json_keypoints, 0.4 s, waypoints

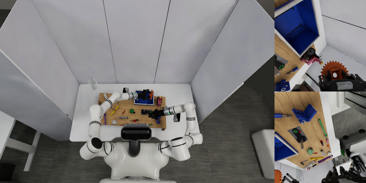R 294 -117 297, 4 78 -63, -93 25 25, 14. L 493 -118 276, 31 -84 -44, 64 -16 76, 35. Camera -162 13 1510, 48 -2 -87, -1 -100 2
{"right": {"points": [289.1, -210.7, 372.3, 309.8, -121.7, 292.7, 278.0, -113.1, 301.3]}, "left": {"points": [455.4, -16.3, 328.1, 510.1, -121.8, 296.2, 475.5, -113.2, 254.9]}}

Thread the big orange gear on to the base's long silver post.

{"right": {"points": [289.1, -210.6, 372.4, 309.6, -121.5, 292.8, 278.4, -113.1, 301.3]}, "left": {"points": [452.5, -23.3, 328.2, 494.2, -122.4, 274.1, 485.8, -115.0, 257.6]}}
